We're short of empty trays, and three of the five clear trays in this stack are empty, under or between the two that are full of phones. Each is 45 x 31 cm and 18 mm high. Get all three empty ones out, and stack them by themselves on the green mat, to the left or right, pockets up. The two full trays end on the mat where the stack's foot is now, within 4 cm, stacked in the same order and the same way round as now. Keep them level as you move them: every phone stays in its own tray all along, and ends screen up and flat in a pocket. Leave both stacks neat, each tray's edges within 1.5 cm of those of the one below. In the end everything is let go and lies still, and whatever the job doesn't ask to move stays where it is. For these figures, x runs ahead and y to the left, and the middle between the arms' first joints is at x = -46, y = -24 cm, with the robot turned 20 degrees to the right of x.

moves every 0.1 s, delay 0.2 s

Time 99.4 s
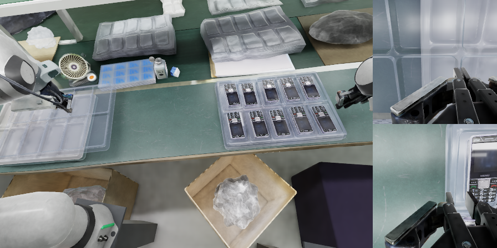C562 R630659346500600509400500495024e607523250 L359657354500600501400500492004e394517270

L453502497498502500496
L453502497498502500496
L455502498498502500496
L460502498
L467502498
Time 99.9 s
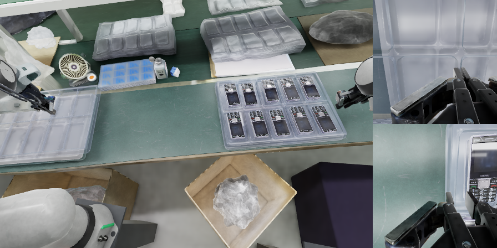C562 R630659346500600509400500495024e607523250 L343657353499600501400499493004e391519273

L476507499499502499496
L484511499
L490513498
L492513499
L493510500
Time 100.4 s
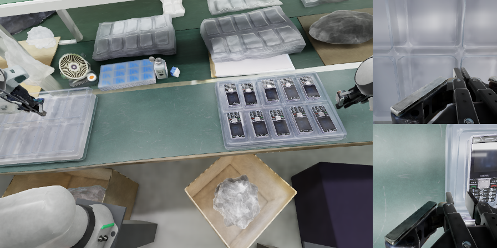C562 R630659346500600509400500495024e607523250 L332659352500600501400500495004e388521277

L494509501
L495509501
L496510501
L496509500
L497506501
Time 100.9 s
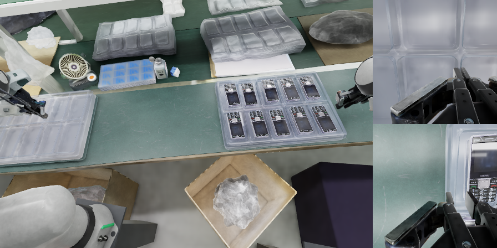C562 R630659346500600509400500495024e607523250 L331663352500600500400500495004e386523280

L497503501
L497501501
L498500501
L498500501
hold
hold
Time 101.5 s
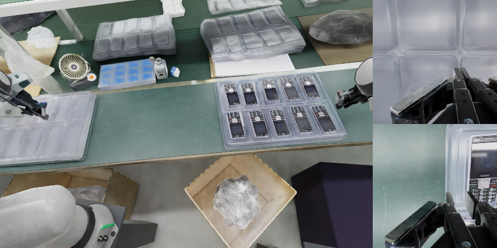C562 R630659346500600509400500495024e607523250 L331665352500600500400500495004e386523282

hold
hold
hold
L500500500500500500520
L500500500500500500520
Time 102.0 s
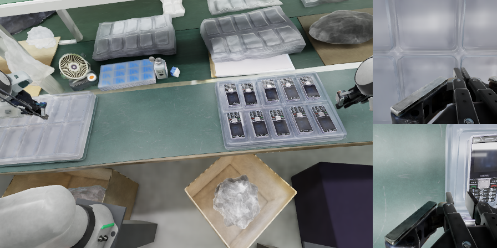C562 R630659346500600509400500495024e607523250 L330665352500600500400500496004e386523282

L500500500500500500520
L500500499499500500507
hold
hold
hold
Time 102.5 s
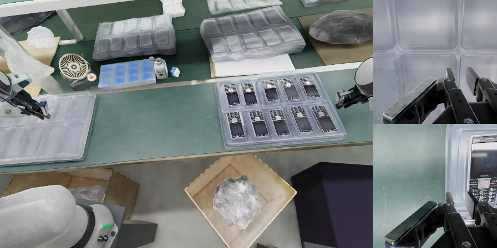C562 R630659346500600509400500495024e607523250 L330665352500600500400500496025e386523282

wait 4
L500490499
L500481500
R500501500 L505468500
R500501499 L510457499
L526460498
L540468498
L552479497502498501500
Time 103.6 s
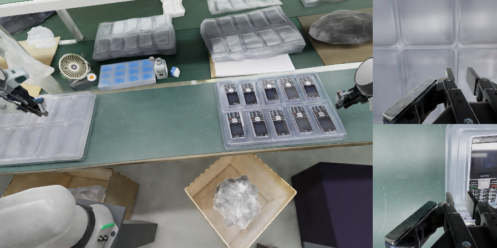C562 R630659346500600509400500495024e607523250 L331658354500600499400500497025e387522279

R501501500 L558489495
L560493494
L557494495503499501500
R501502500 L555493496503499501500
R501502500 L554493496503499501500
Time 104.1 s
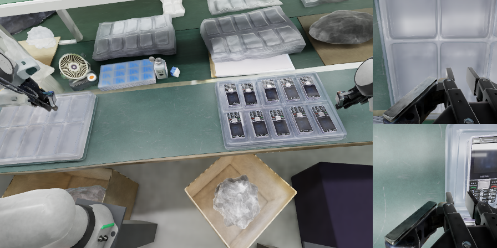C562 R630659346500600509400500495024e607523250 L349655356501600498400501496025e392519273

R501502500 L553492496503499502500
R501503500 L553492496504499502500
R501503500 L553492496504499502500
R501503500 L553492496504499502500
R501503501 L552492496504499501500
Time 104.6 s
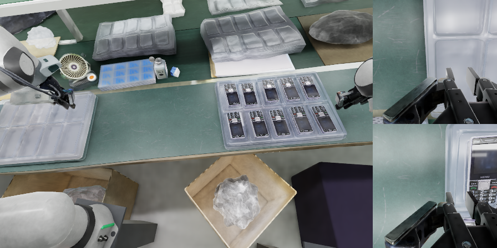C562 R630660345500600509400500495024e607523250 L368655358501600499400501497025e396517270

R501503501 L552492496504498501500
R501503501 L551493496503498501500
R501503501 L551493496503498501500
R501502501 L551493497503499501500
L550493497504499502500
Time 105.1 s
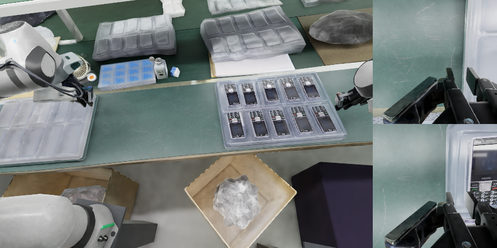C562 R630661345500600509400500495024e608523251 L385655359501600500400501496025e400516268

R501501501 L550493497504499502500
R500501501 L550493496504499501500
R500502501 L549493496504499501500
R500502501 L548493496504498501500
R500503501 L548493497504498501500
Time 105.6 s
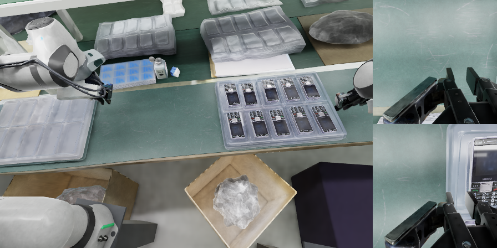C562 R630661345500600509400500495024e608524251 L406654361501600501400501497025e403516268

R500503501 L548494498504498501500
R500503501 L548494500503499501500
R500503500 L548494502503499501500
R501502500 L548495504503499501500
R501502500 L548497504503499501500
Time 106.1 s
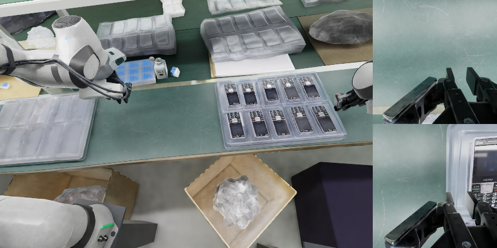C562 R630662345500600509400500495024e608524252 L424653361501600503400501496025e407516268

R500502501 L548500505
R500503501 L549502505
R500503501 L549503506
R500503501 L549503507
R500502501 L549503507
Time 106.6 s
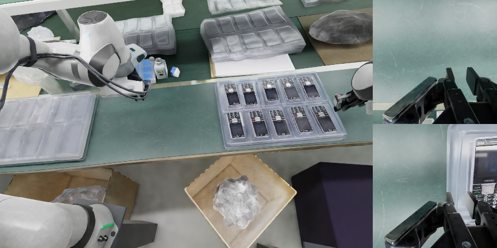C562 R630663345500600509400500495024e608524252 L442652362501600505400501497025e410517270

R500502501 L549502506501498502500
L550502506
R500502501 L550502506
R500502501 L550502506
R500502501 L549502506
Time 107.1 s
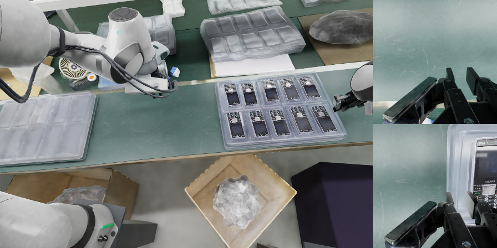C562 R630664345500600509400500495024e609525253 L461652364501600506400501496025e415520275

R500502501 L549502506
R500502501 L550501506501499501500
L550501507
R500501501 L550501507
R500501501 L550501507502498501500
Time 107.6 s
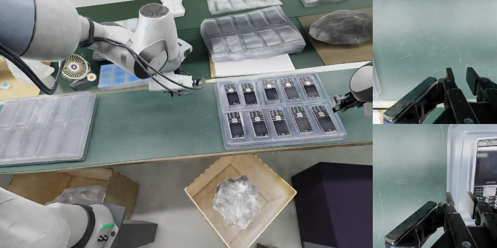C562 R630665345500600509400500495024e609525253 L477653365501600506400501496025e420523281

L550502507
R500501501 L551502507
L551502506
R500502501 L552501507
L552501508
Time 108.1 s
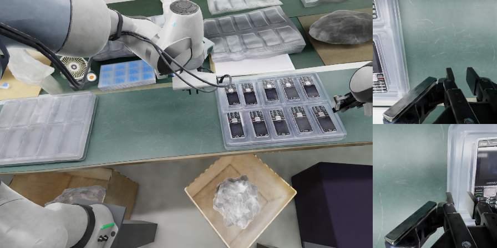C562 R630665345500600509400500495024e609525253 L495653367501600507400501496025e426528286

L551504508502499502500
L549507508502499502500
L537508507502499502500
L528514507
L519517507
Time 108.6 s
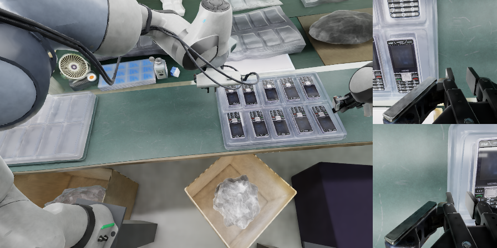C562 R630666345500600509400500495024e609525254 L513654368501600507400501496025e434534291

R499501500 L515518506502498501500
L513516505503498501500
L511511505503498501500
L509508505503499501500
L507507505504499500500
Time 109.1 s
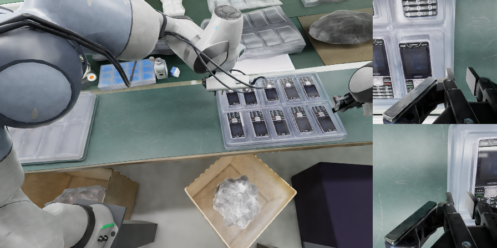C562 R630666345500600509400500495024e609525254 L519661369500600505400500496025e439540296

L505507505504499500500
L505508505504499500500
L505509504504499500500
L505509504504499500500
L505506503503499501500
